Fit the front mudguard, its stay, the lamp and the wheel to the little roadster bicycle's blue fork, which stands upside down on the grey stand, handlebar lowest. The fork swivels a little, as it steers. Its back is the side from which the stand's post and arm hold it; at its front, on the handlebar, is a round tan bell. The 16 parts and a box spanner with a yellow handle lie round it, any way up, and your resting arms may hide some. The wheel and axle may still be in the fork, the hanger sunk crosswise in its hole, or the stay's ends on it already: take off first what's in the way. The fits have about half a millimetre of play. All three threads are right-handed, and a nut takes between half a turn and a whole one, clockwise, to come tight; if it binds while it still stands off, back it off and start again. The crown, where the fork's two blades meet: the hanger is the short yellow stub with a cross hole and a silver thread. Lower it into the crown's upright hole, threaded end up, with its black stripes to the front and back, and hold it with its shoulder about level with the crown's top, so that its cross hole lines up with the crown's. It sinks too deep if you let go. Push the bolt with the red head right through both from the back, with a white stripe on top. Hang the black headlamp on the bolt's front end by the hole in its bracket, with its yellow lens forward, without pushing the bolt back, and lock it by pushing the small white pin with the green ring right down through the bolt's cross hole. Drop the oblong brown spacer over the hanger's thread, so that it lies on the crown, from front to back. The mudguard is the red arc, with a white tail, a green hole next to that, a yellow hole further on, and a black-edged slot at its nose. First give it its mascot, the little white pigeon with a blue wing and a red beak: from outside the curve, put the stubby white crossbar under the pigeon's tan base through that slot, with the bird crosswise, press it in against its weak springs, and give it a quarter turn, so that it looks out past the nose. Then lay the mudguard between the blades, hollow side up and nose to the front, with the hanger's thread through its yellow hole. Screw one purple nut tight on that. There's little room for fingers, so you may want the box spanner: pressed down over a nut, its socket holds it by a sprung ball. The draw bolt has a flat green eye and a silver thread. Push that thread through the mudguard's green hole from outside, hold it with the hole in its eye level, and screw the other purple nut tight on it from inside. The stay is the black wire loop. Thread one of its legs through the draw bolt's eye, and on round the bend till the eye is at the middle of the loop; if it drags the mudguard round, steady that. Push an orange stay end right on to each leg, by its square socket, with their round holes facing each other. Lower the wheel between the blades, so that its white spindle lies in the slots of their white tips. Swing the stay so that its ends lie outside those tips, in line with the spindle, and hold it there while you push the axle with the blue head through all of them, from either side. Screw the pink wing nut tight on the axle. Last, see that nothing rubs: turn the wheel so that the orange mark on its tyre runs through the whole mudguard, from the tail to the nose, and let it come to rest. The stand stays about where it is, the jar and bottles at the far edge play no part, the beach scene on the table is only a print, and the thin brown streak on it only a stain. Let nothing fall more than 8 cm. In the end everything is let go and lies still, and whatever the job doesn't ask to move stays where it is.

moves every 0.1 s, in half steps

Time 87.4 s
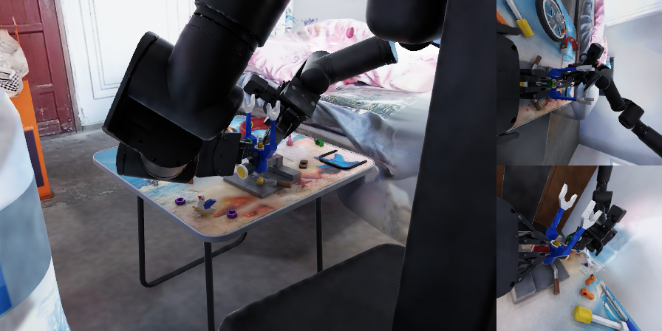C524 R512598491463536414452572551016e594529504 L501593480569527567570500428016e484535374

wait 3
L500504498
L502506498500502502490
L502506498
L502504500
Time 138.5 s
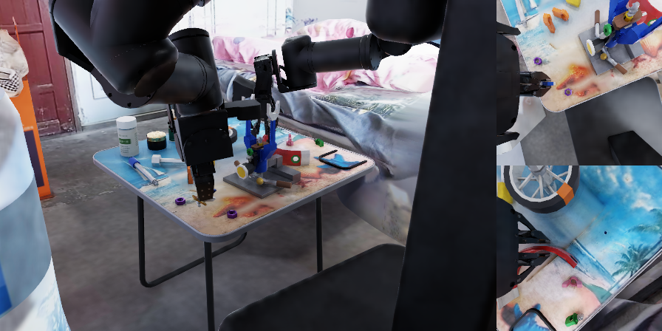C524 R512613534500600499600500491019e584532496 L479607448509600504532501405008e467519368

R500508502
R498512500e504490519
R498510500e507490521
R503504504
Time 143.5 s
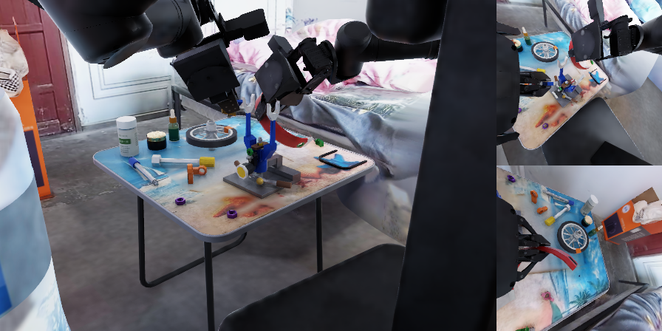C524 R509589525444575536575527561007e624529504 L494567473535582545512544411008e462510363

R501494490509488507493 L508484517509504495493
R503496490509488505493 L506484517509504495493
R499492490511486508493 L508482519511504495493
R500492488513486510493 L509480521511504495493
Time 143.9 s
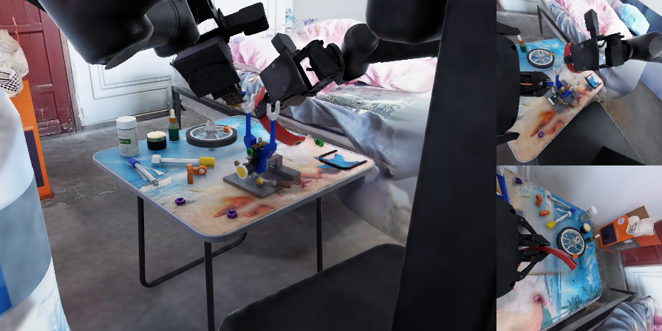C524 R509587524437569536567526569007e628528504 L496564476540577549511550414008e462510364

R501496490509490507493 L508484517508504497493
R502496488507488507493 L506484517508504497493
R501492490511486510493 L508480519511504495493
R503494490513486510493 L509478523513506494493
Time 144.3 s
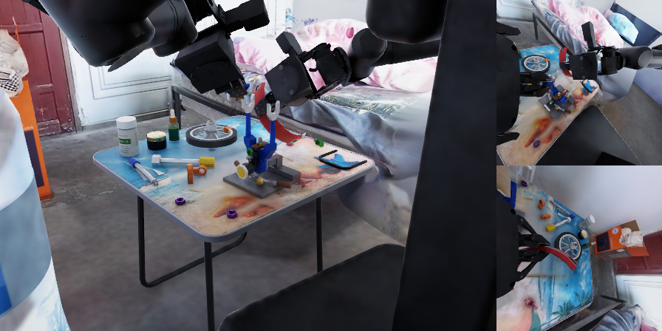C524 R508585523429561535559524577007e631527505 L498560480544573553509555417008e462511365

R504498488507490505493 L506484517509504495493
R501498490509490505493 L506486517508504497493
R499492490513486510493 L509482521511504495493
R502496488513484510493 L511480524513506496493
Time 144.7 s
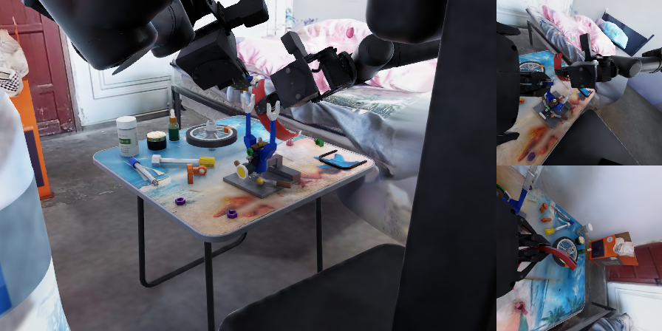C524 R508583521423554533551521584007e633526505 L500557484548567556508561421008e463512367

R505502493507490505493 L506486515508504497493
R503502492509490507493 L506488517508504497493
R501496490513486510493 L509486521513504496493
R504500488513484510493 L509486523513504494493
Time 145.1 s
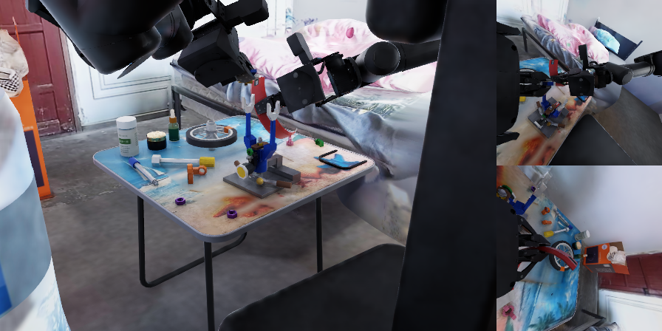C524 R508582519416546530541517589007e635525504 L502554487552561559507566425008e463514369

R503498490515484510493 L509490523513506494493
R503500490515482510493 L510490528515506494493
R504502488513484510493 L509494523513506496493
R503500490513486510493e506506489 L511498522511506495493
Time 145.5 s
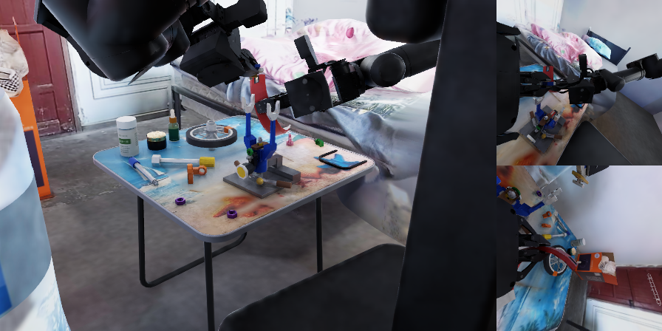C524 R508581517410536524529510595007e636525504 L504552492557553562507573432008e464516373

R502500488515484510493 L511500524513506494493
R501498492513486510493 L511502522511506493493
R501500494513486510493 L508504519511504495493
R499500490511486510493 L509502521511504495493
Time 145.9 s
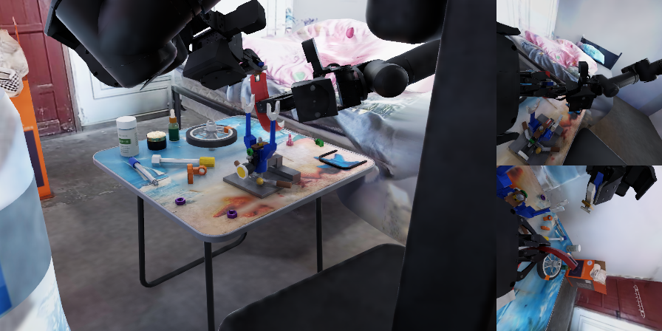C524 R508579515406527518519503598007e637526503 L507552496561546564507578437008e465519376

R501500490511488508493 L509504519509506495493
R499498494509490507493 L506504515508504497493
R499498496507490507493 L502506514506502499493e512514516
R499498496507492505493 L506506513506502497493
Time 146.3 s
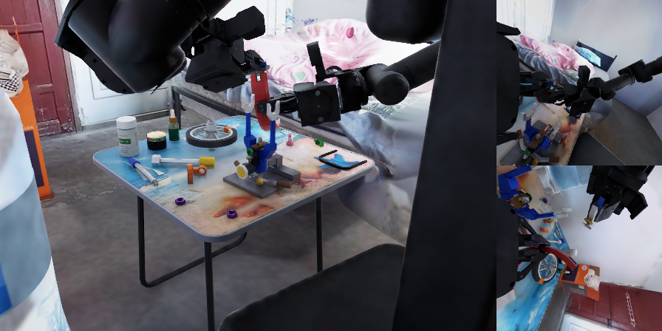C524 R508579514403521512511497599007e636526502 L508552499564541565507581442008e467521380

R499498496507492505493 L506504513506502497493
R497496494507492505493 L503506510504502497493
R499498496507492505493 L503504510504502499493
R499498496505494505493 L503504510504502499493
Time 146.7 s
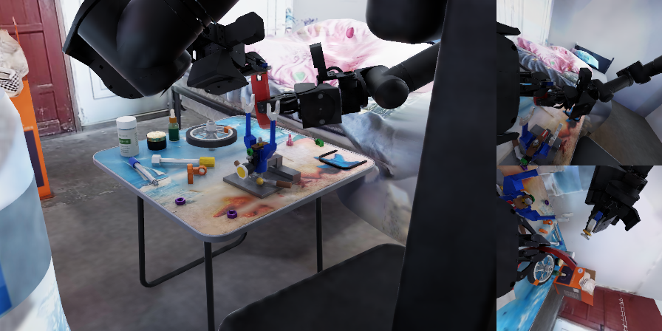C524 R508578513402517507506491599007e635527502 L509553501566537565508584446008e468523383

R498500498503496504493 L505502509
R499498496505494505493 L501504508
R499498496505492505493 L501504508
R499498496505492505493 L501504508
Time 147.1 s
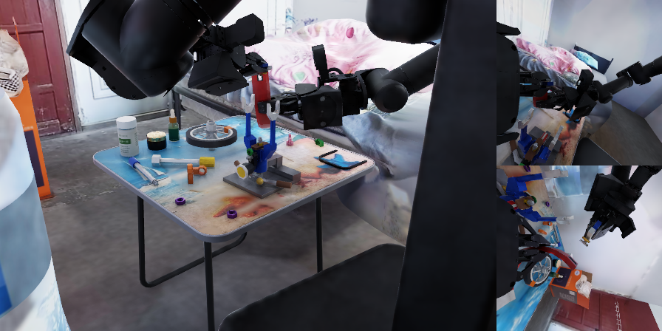C524 R508578512401514503502488599007e633528502 L510553503566536565508584446008e469524385

R497496496507492505493 L501504506502502498493
R497496496507492505493 L501504506
R499496496507494505493 L499506508
R499498496505494505493 L501504508
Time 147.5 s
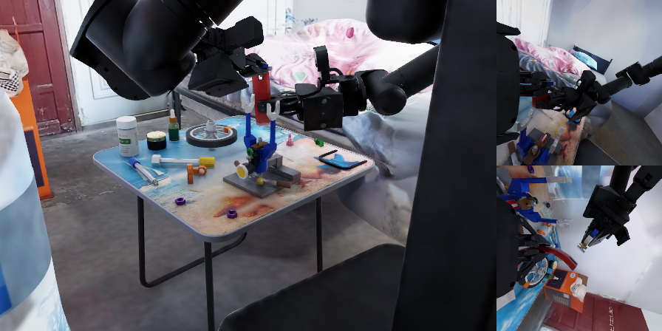C524 R508577511401510499497483599007e632528502 L510554504567535565508584447008e469524387

R499498496505492505493 L501504506
R499498496507492505493 L501504506
R498496498507492505493 L501504508
R497498496505494505493 L501504506
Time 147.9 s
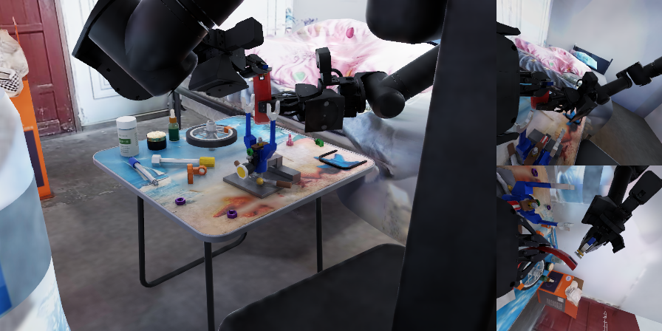C524 R508577510400507494493479598007e630529502 L510555505567535565508584447008e470524388

L499502504
L500502502
hold
hold
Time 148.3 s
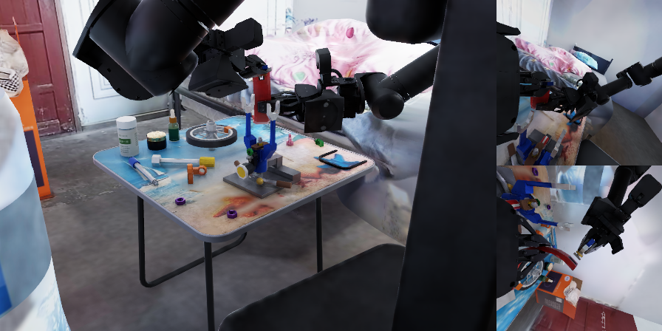C524 R508577510400506494492478597007e629529502 L510555506567535565508584447008e470525389

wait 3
L501502504
L503504506
L503504506
L499502504
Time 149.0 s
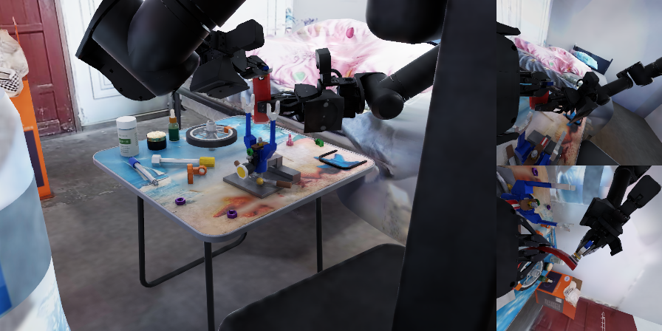C524 R508577510400506493492478597007e629530502 L510556507567535565508584447008e470525390

L499502504
L499502504
L499502504
L500502502
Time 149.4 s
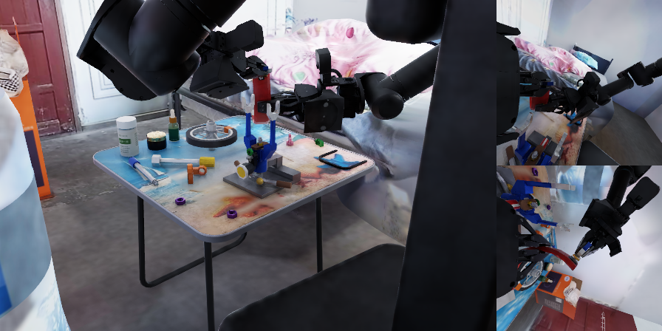C524 R508577510400506493492478597007e629530502 L510556507567535565508584447008e470525391

L500502502
hold
L500500502
L502500502
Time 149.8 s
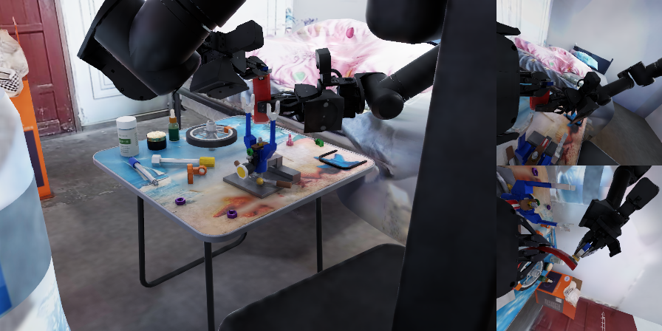C524 R508577510400506494492478597007e629530502 L510556508567535565508584447008e470525391

hold
L502502500
L502504500
L500504500
L498504500
hold
L498500502
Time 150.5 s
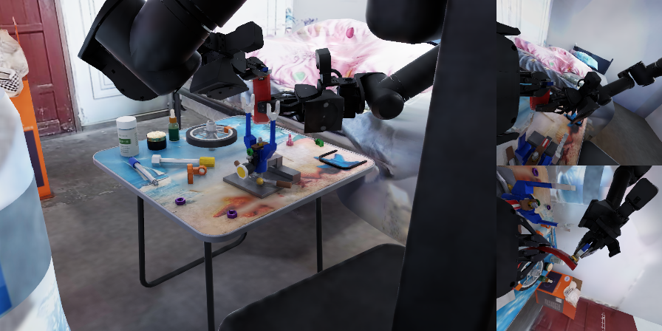C524 R508577510400506493492478597007e629530502 L510557508567535565508584447008e471525391

hold
L500498502
L502500502
hold
hold
L500502502
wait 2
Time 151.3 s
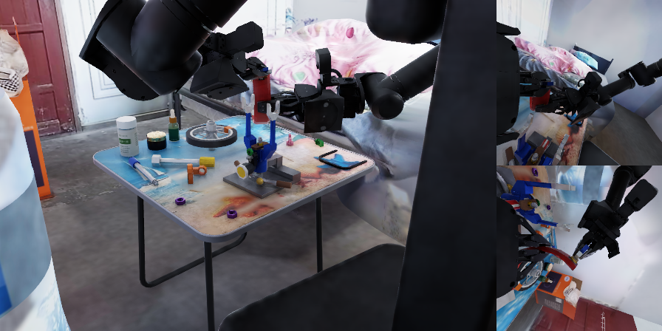C524 R507577510400506493492478597007e629530502 L510557509567535565508584447008e471525392

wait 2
L500500502
L500502502
L499502504
L499504504
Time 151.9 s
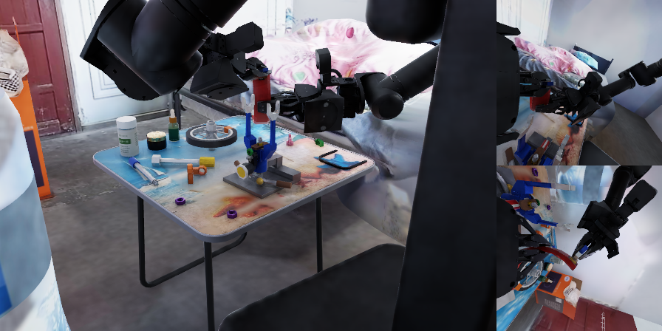C524 R507577510400506493492478597007e629530502 L510557509567535565508584447008e471525393

hold
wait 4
L500502502
hold
hold
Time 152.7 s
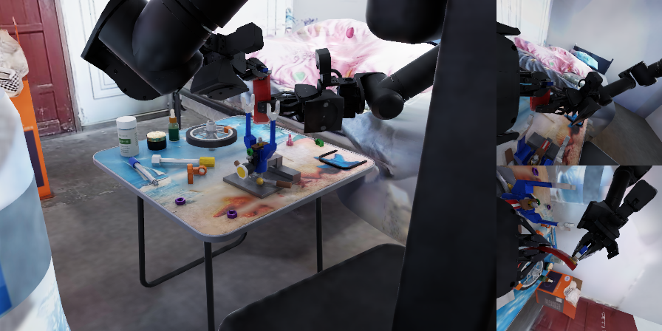C524 R508577510400506494492478597007e629529502 L510557509567535565508584447008e471525393

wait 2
L500500500499504506493
L500500500500506512493
L500500500500512518493
L498500498499516524493
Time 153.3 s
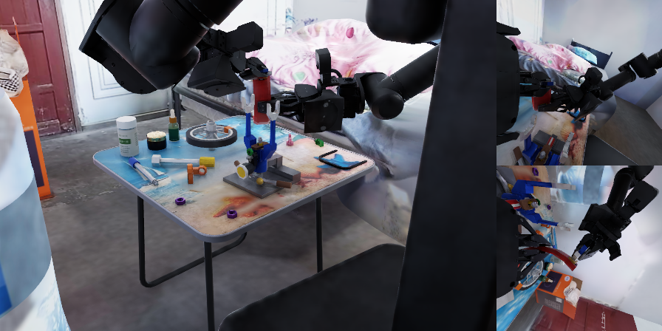C524 R508577510400506494492478597007e629529502 L510557509568542561496584446008e470523396

L498500500500518528493
L500500500500518530493
L500498502500518530493
L500498502500520530493
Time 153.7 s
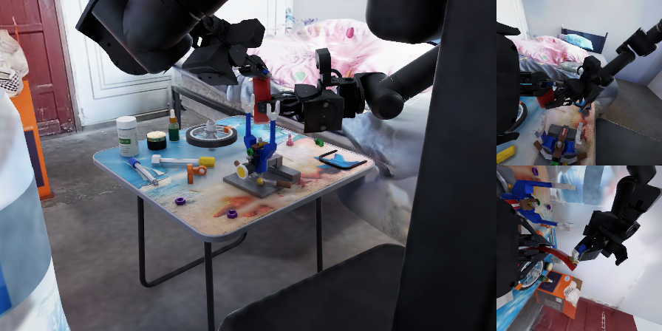C524 R508577510400506494492478597007e629529502 L510558509565556552472581448008e467519401

L500498500500520530493
L500498500500520530493
L500498500500520530493
L500498502500520530493
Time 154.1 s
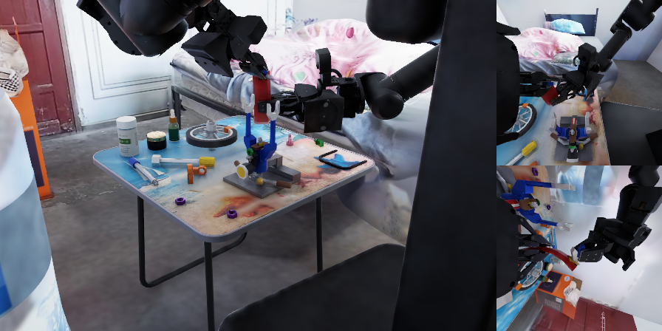C524 R508577510400506494492478597007e629529502 L510558509558569543448572454008e465515407

L500498502500518530493
L498500500500518530493
L498500500500520532493
L498500500500520532493
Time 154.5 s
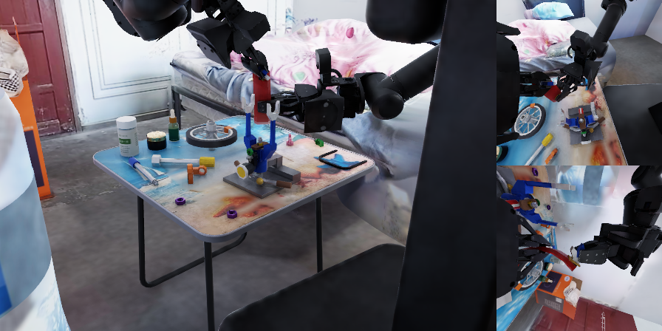C524 R508577510400506493492478597007e629529502 L510558509547581536428558462008e465510414

L498500500500520530493
L500500500500520530493
L500500500500520532493
L500500500500518532493
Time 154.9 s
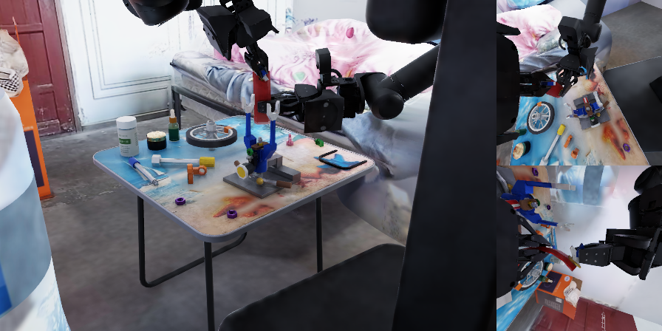C524 R508577510400506493492478597007e629529502 L510558509532590530413541473008e466505420

L500500500500520530493
L498500500500520530493
L498500500500520530493
L500500500500520532493
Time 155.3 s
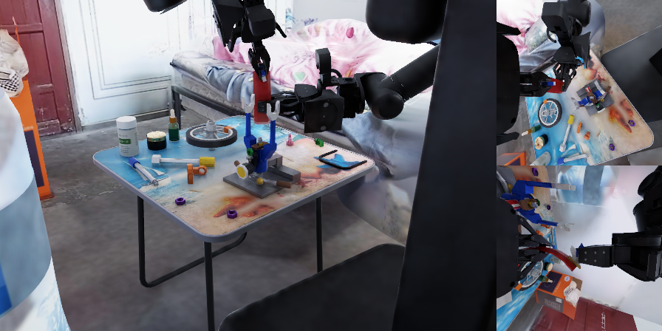C524 R508577510400506494492478597007e629529502 L510558509516595526403521486008e467501426

L500500500500520532493
L500500500500520532493
L500500498500510516493
L501500496
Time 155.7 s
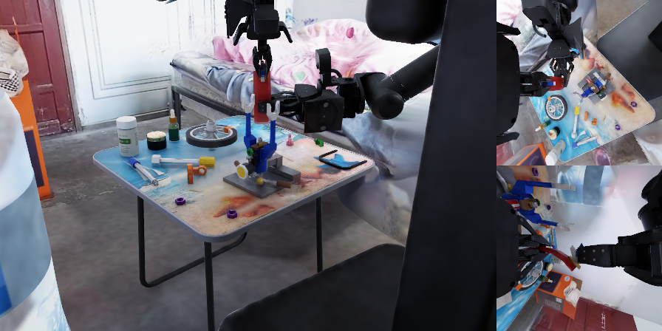C524 R508577510400506494492478597007e629529502 L510558509504597525400505496008e469498431

hold
hold
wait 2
L498500498500498498515
L500500500500498498515
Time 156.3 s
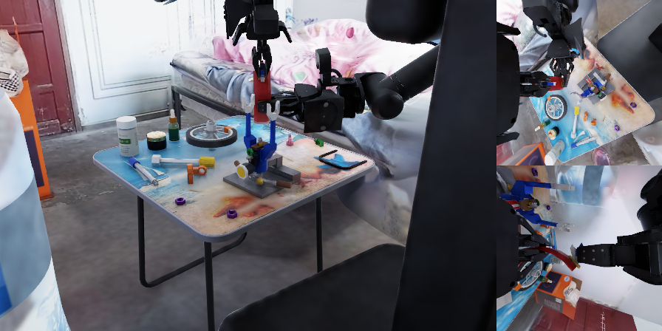C524 R507577510400506493492478597007e629530502 L509558509504597525400505495013e469499430

L500500500500500500513
R501504504
R502502502
hold
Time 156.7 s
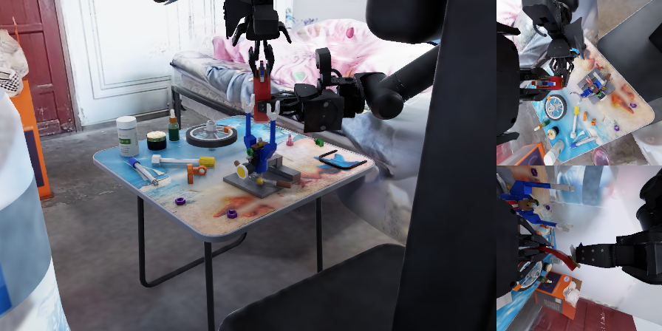C524 R507576509400506493492478597007e629530502 L509558509504597525400505495022e469499430

R502502502
R503504504
R503504504
R501504504
R501504504
R501504504
R501504504
R502502502
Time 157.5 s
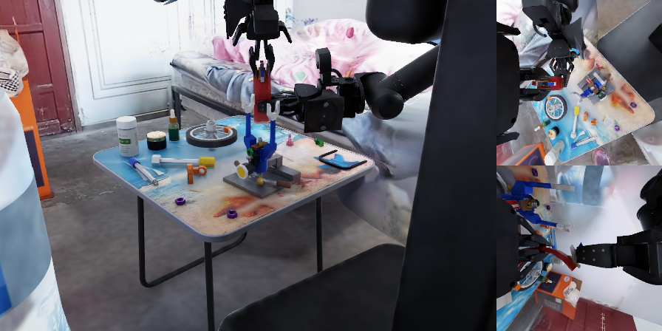C524 R508577510400506493492478597007e629529502 L510558509504597525400505495022e469499430

hold
hold
hold
R502502502
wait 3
R499500504 L500488498
R497500504504502499494 L499476494
R497500504 L499478494
R497498506504502499494 L499478496499494496534
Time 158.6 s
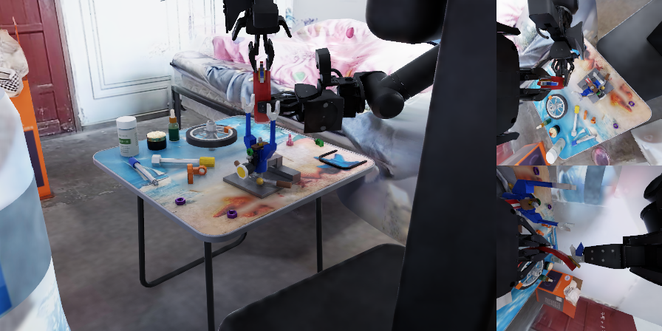C524 R508577510400507494493476597007e630529502 L509555508504597525400505495022e468497430

R497498510506504497494 L497474496497486492534
R495496507506504499494 L494474497497486492524
R493494507506506499494 L494488501496480487508
R492496511508506497494 L493500505492472483500
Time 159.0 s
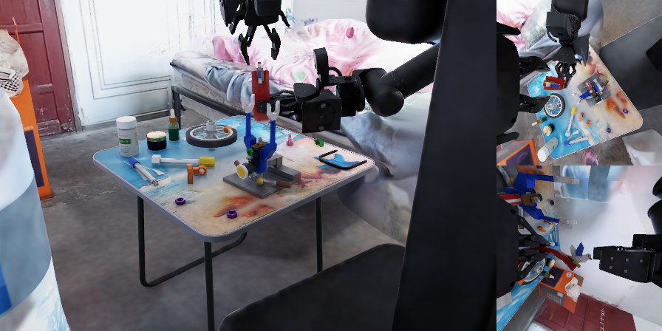C524 R507577512400510499496472596007e631528503 L508551508509597523403513482055e466497428

R495494509508506497494 L489508505491468481500
R494496511509506495494 L491508505491468481500
R495496509511506495494 L491508505491466481500
R494494511510506497494 L492508503491466481500
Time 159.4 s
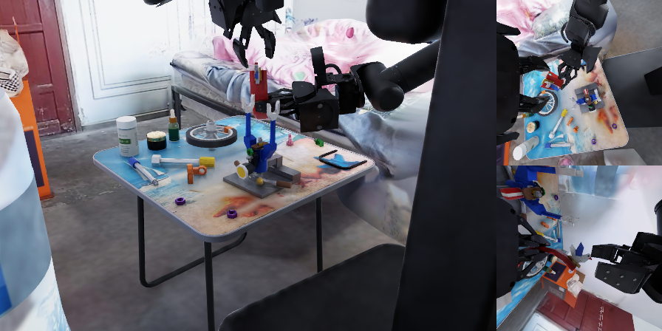C524 R506578513401513504499467594007e632527503 L507552509516597520411523461055e466499426

R494494511508506497494 L492508503491468481500e492508483
R492494511508508497494 L491508505491468481500e494508485
R492494511510508497494 L489508505490468483500
R493494509508506497494 L492508503491468481500
